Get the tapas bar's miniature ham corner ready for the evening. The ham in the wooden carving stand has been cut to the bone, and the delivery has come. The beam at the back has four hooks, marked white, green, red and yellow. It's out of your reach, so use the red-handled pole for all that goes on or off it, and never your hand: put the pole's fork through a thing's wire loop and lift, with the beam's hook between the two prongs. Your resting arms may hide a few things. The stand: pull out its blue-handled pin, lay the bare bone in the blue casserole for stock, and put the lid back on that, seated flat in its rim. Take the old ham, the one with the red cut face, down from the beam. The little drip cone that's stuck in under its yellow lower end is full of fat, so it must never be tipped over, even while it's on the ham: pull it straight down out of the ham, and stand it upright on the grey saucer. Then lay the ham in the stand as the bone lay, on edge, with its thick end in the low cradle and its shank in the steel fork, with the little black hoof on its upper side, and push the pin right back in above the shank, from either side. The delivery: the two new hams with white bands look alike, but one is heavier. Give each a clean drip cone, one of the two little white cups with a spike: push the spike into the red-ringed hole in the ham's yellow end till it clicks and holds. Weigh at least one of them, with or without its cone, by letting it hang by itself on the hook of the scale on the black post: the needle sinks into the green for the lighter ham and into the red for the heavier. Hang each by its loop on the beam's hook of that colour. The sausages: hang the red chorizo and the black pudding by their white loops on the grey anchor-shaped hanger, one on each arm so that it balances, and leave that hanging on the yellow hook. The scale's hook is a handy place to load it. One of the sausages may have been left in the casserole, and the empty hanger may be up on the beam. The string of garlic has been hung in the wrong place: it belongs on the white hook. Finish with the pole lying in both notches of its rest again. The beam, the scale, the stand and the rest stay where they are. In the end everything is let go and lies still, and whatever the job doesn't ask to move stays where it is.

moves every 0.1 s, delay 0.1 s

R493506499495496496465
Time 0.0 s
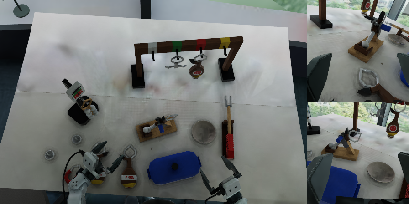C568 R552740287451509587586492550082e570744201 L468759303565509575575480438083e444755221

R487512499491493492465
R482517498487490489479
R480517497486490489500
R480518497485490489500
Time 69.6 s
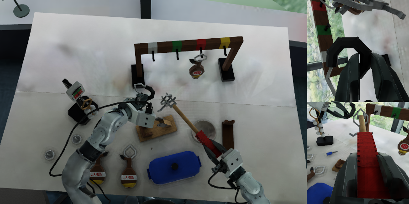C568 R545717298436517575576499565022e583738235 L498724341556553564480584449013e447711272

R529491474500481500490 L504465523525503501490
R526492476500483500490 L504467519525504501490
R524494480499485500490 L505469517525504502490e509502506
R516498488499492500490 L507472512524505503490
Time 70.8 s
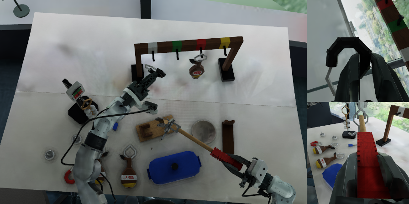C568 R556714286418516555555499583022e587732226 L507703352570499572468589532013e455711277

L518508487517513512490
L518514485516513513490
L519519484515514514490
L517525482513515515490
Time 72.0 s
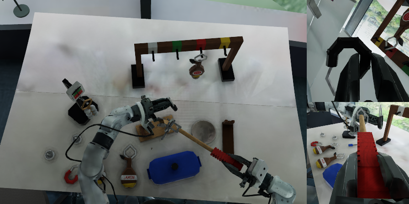C568 R556714286418516555555500583022e587732226 L519729336592516536461549578013e458714278

L510516490503506510490
L510517490503506511490
Re501496496 L509514491502505509490
Re501496496 L507508494502504506490
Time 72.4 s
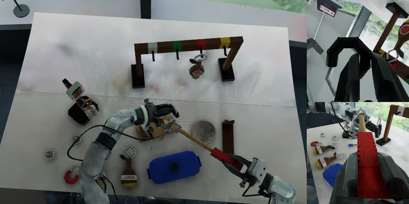C568 R556714286418517554555500583022e587732226 L521736333591527531460542581013e459715278

L506506495501503505490
L505504495501502504490
L504505495501502504490
L504505494500503504490
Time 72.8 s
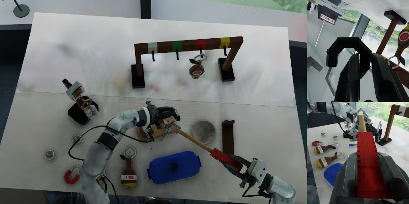C568 R556714286417517554555500584022e588731225 L523739332590532529460539583013e459714278

L502505496501502505490
L503505496500502505490
L504503496501502503490
L502501498
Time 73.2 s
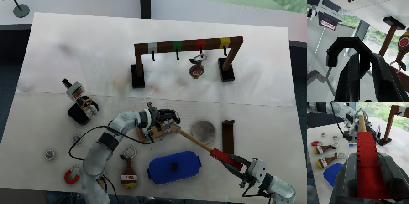C568 R556714286417516554555500584022e588731225 L523742330589537527459537583013e459714278

L503498498
L502498499
L501498500
L501498500
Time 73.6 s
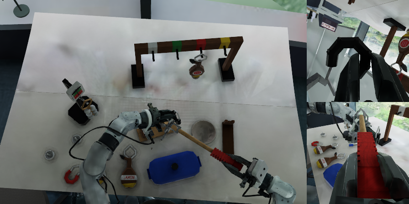C568 R556714286418516554555500584022e588731225 L523742330589538527459536584013e460714278

L501498500
L502498499
L501498500
hold
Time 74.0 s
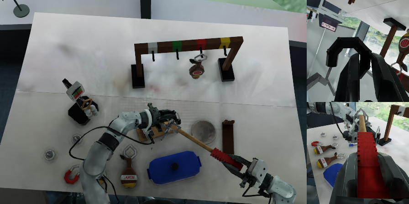C568 R556714286418516554555500584022e588731225 L523742330589537527460536584013e460714278

hold
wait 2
L497499494
L495499488500499498490
L494499483
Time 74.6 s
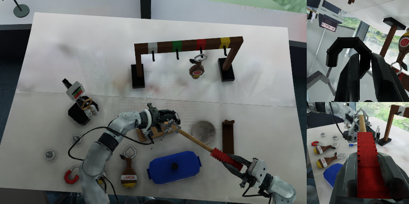C568 R556714286418516554555500584022e588731225 L522742329588538528459535584013e458714278

L495499481
L496501484
L497504487
L499509492
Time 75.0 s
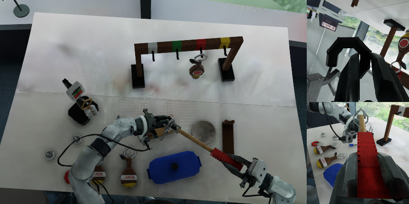C568 R556714286418516554555500584022e588731225 L519742324589537528459536584013e451714275

L500512497
L500513498
L499513497
L497511495
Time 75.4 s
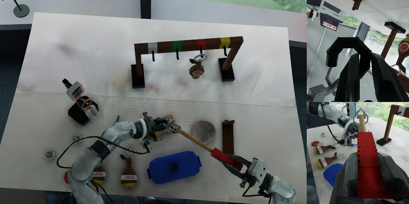C568 R556714286418516554555500584022e588731225 L519746323589536528459536584013e450716274

L497509493
L497506494500500500515
L498505497500500501515
L499504498500500501511
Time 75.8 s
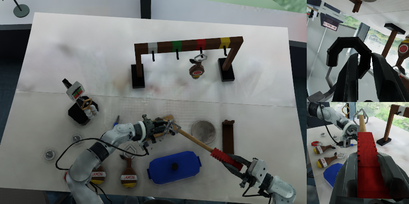C568 R556714286418516554555500584022e588731225 L518748321589535528460536584021e449717274

L499504499
L499502499
L499502499
L499502499
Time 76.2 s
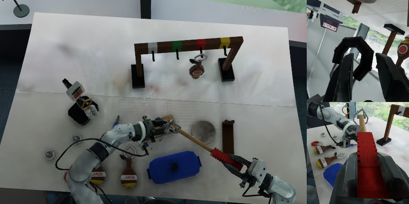C568 R556714286418516554555500584022e588731225 L518748321589536528460535584027e449717273

L492498497
L485494495
L482492493
L487493492
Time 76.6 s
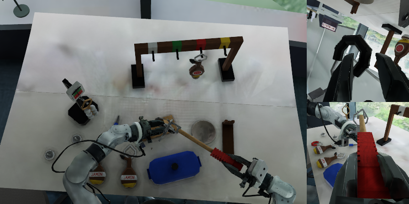C568 R556714286418516554555500584022e588731225 L514747321589536529458535584027e446716272

L490494493
L492494495
L495495497
L496496497
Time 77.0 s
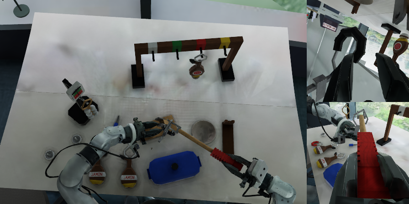C568 R556714286418516554555500584022e588731225 L510746319589536528459535584027e443715269

L495495497
L494495497
L494495497
L496495498
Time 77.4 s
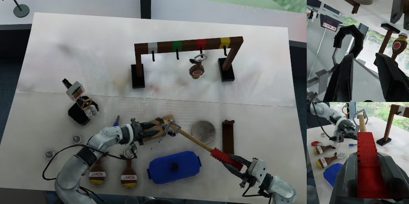C568 R556714286418516554555500584022e588731225 L508745318589536528459536584027e442714268

L498496499
L500497499
L500497500
L500497500
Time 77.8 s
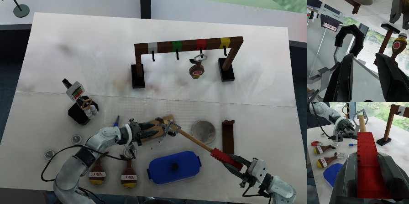C568 R556714286418516554555500584022e588731225 L507745317589536528459536584027e441714268

L500498501
hold
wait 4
L498498500502495494500
L496497500504490489500
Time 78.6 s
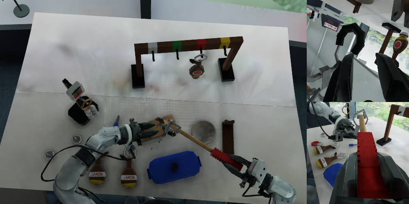C568 R556714286418516554555500584022e588731225 L507744318589535528459536584027e440714267

L497495499506486484500
L498493499508485483500
L498490499508485482500
L497488500508485482500
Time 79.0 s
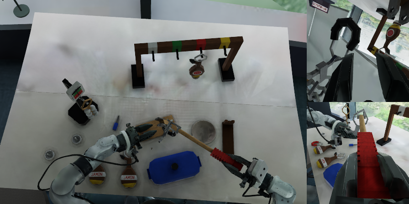C568 R556714286418516554555500584022e588731225 L505744318588519545452538579027e437719263

L497486501507485481500
L497486501506485481500
L499485500505486481500
L497485500505486481500
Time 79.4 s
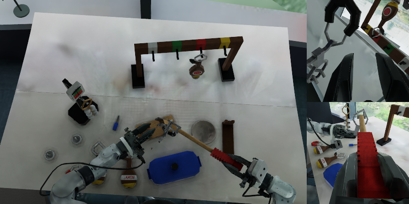C568 R556714286418516554555500584022e588731225 L503741319579497562446545571027e436726260

L496486500504486481500
L494486500503486481500
L492486500502486480500
L491487500502487480500
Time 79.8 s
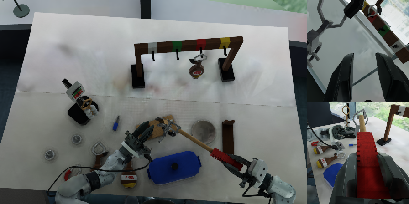C568 R556714286418516554555500584022e588731225 L501736320563478574446556563027e438733260

L489488500502487480500
L488489501501487481500
L485490501500486481500
L483491501499486481500
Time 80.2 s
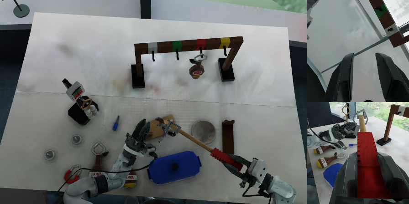C568 R556714286418516554555500584022e588731225 L498732322543465583451568554027e443740260

L481493501498487481500
L480494501498487481500
L478496501497488480500
L477498501497488480500e512516494
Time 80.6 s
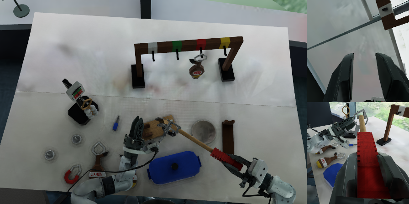C568 R556714286418516554555500584022e588731225 L491729323519461590460581544027e447745260

L474500501496488480500e511516492
L474500500496488481500
L471500499496489481500
L472503498495490480500
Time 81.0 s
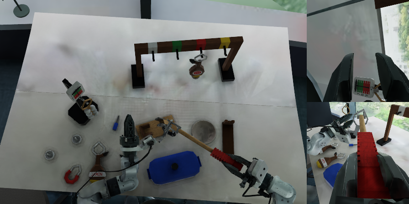C568 R556714286418516554555500584022e588731225 L481729325495464593474591533027e451750259

L470507498494490479500
L470510497493491479500e508513489
L468513496493491479500e507515485
L469510495494492480500
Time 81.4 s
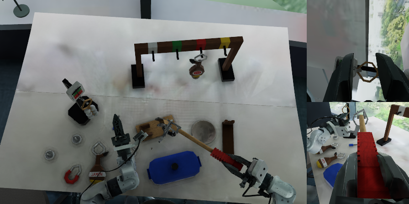C568 R556714286418516554555500584022e588731225 L469732326474477594494597522027e453752257

L468508494494492481500
L468515493492492480500
L467519490492493480500e502509486
L466521489492493480500e502510483
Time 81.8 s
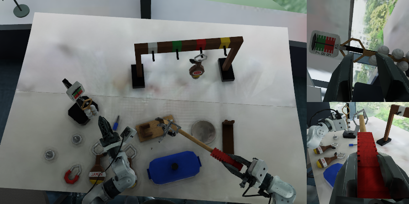C568 R556714286418516554555500584022e588731225 L456736325459494591515598513027e453754254

L479512492495496487500
L481510492496497487500
L480518489494497485500
L483515490495498488500e501506489
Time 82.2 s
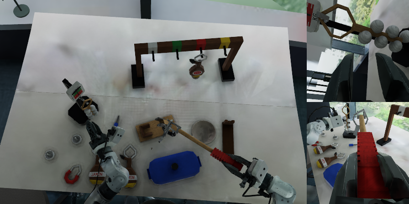C568 R556714286418516554555500584022e588731225 L445742322452510587533594507027e453756250

L482516489494497487500e501506488
L479517486493497486500
L483513487495498489500
L484517486494499488500
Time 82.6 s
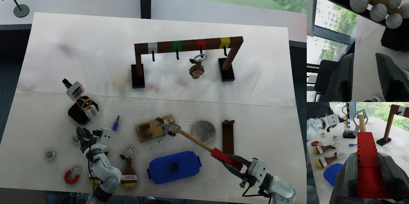C568 R556714286418516554555500584022e588731225 L436749319449526582548588502027e452757247

L483521484493498486500
L486517486494499488500
L486517484494499487500
L484521480492499486500e496502486
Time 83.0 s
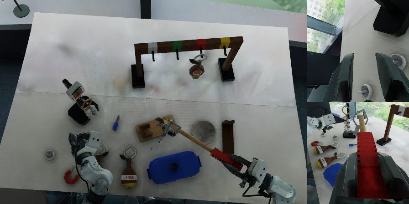C568 R556714286418516554555500584022e588731225 L429755314451541577562578497027e450757243

L488517483494499489500e498502488
L488517481494499488500
L488522477491499485500
L490517481493500488500
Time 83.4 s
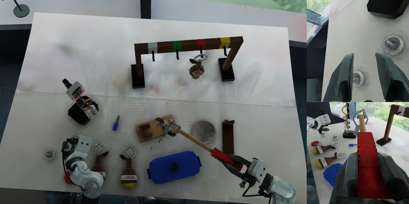C568 R556714286418516554555500584022e588731225 L423762307457555571575566494027e448757239

L492517479492500487500
L492520474491500485500
L494516479492500489500
L496514477492501488500
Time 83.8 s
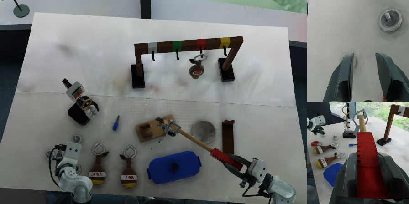C568 R556714286418516554555500584022e588731225 L418768300466569565585551490027e445756235

L496515472491501485500
L497515465489500482500
L501512467489501481500
L502508477492501487500
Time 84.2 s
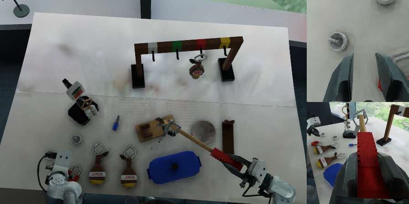C568 R556714286418516554555500584022e588731225 L416773290481580556594532487027e441753230

L504505480493501489500
L506503480493502490500e487484485
L505502479492502490500e485481484
L507502484494502491500
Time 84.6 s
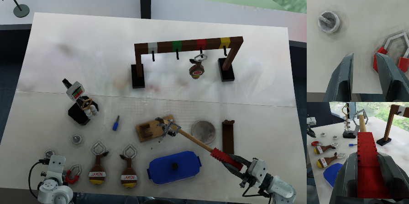C568 R556714286418516554555500584022e588731225 L416774283492586550597517485027e438750227

L507501487495501492500
L505501487495501494500
L504500487494501495500
L504500487494502496500e491484490
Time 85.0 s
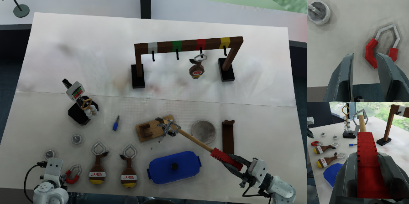C568 R556714286418516554555500584022e588731225 L417774280502588547599506484027e435746224

L504500487494502496500e491483489
L506501489495502495500
L504501493497501497500
L501502494
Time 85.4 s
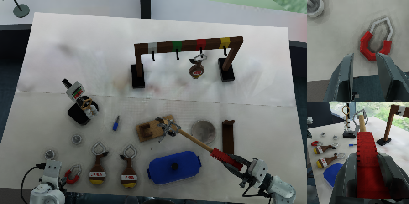C568 R556714286418516554555500584022e588731225 L419773277507590543599500483027e432742222

L500502494497501501500
L500503494497501501500
L500503494497501501500
L501503495497501501500
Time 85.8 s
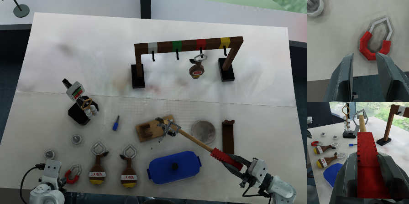C568 R556714286418516554555500584022e588731225 L418773277508590543599499484027e432742222

L501502496
L501501498
hold
hold
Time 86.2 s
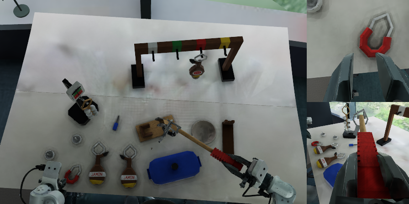C568 R556714286418516554555500584022e588731225 L418773276507591542599500483027e432741222

hold
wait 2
L500508503500501500500
L501516506500502500500
L501520507
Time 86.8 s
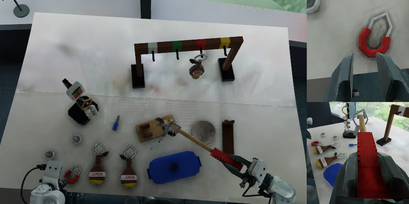C568 R556714286418516554555500584022e588731225 L419775276508591541598500482027e432742222

L501520507500502500500
L500518507
L501517507e502504502
L501516507500501500500e502503502
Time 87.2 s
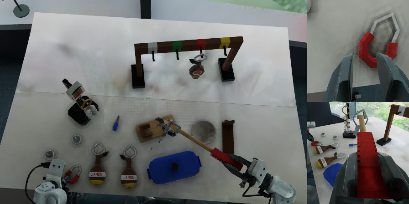C568 R556714286418516554555500584022e588731225 L419781279508591541598501480027e434745223

L504516507501502499500
L502510505
L503505503
L503503501500500498473
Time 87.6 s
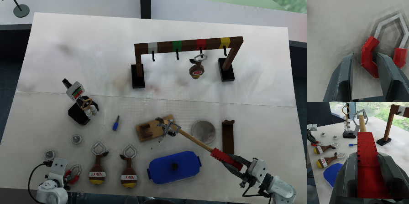C568 R556714286418516554555500584022e588731225 L419785280507591541598502478027e435746224

L503503501500500498473
L501503501500500499488
L502503500500499499489
L502503500500499499489
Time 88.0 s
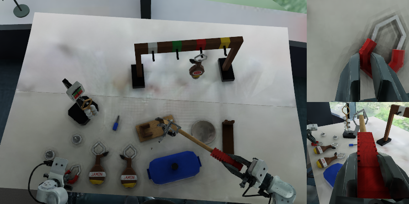C568 R556714286418516554555500584022e588731225 L419785281508591542597502477013e435746224

L502503500500499499489
L502492500
L502481500
L503474500
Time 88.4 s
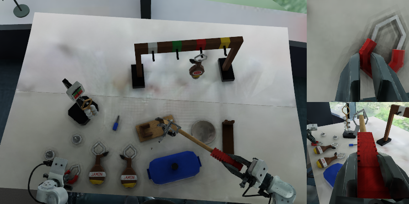C568 R556714286418516554555500584022e588731225 L419784280508591541598502478013e434745224

L501472502
L501482501
L500490501
L500496501
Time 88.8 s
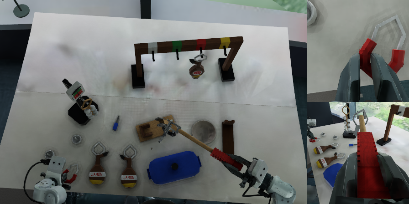C568 R556714286418516554555500584022e588731225 L420776280508591541598501478013e432742225

L500497502
L500497502
L500497502
L500497502
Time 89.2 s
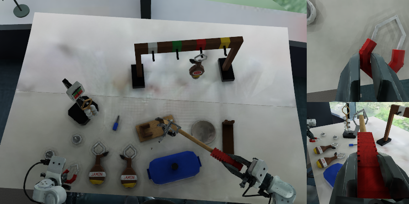C568 R556714286418516554555500584022e588731225 L420776280508591541598501478013e432742225

L500498501
hold
hold
hold
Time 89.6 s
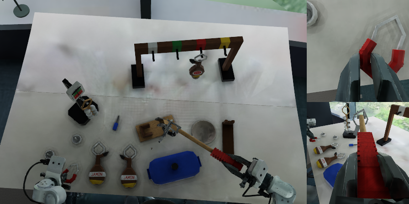C568 R556714286418516554555500584022e588731225 L420776281508591542598501478013e432742225

hold
L509499506505503496490
L517497512509506492490
L524495518514509488490
L526493519516509487490
L526491519517508487490
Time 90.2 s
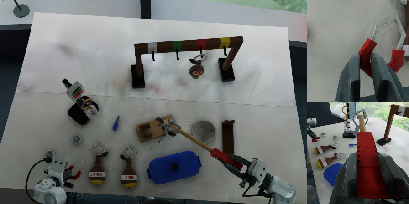C568 R556714286418516554555500584022e588731225 L426774285520584551596494471013e434745225

L525490518517507488490e509511498
L525487518518507488490e509510499
L526485518519507487490
L525484518519505487490
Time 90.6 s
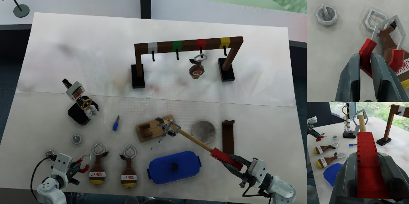C568 R556714286418516554555500584022e588731225 L434770291537567564591487462013e438750225

L523482518519504487490
L522481517518503487490
L521480517519503487490
R487499503 L520479516519503487490
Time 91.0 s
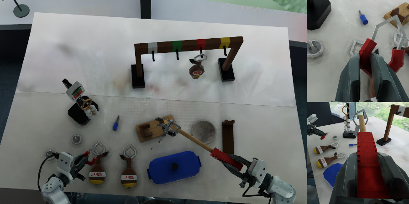C568 R556714286418516554555500584022e588731225 L442764298548544576587482455012e443755227

R474499505 L518478515519502487490
R462500506 L516479513517501488490e512508506
R459503506 L514480512515501489490e511507506
R463503506 L513483510513501490490
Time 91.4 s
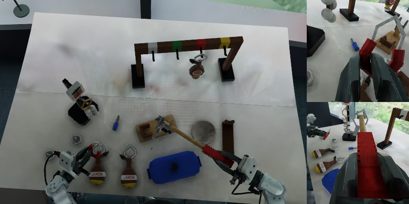C568 R547713289418516555555498583022e587732229 L447756303553519582584479450012e449759230

R462504506 L511483510512501490490
R461503507498499501490 L510483509513500490490
R463504506 L510483509512500490490
R463504507 L509484508512500490490
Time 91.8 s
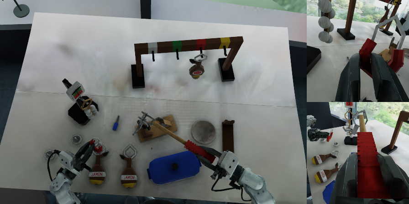C568 R534713292418516554555498584022e586732237 L449750306553501585583477449012e453761233

R461504508 L508482508513500490490
R463503506498500501490 L508483508512500490490
R466504505 L507484507511500490490
R470502505 L507486506510500491490
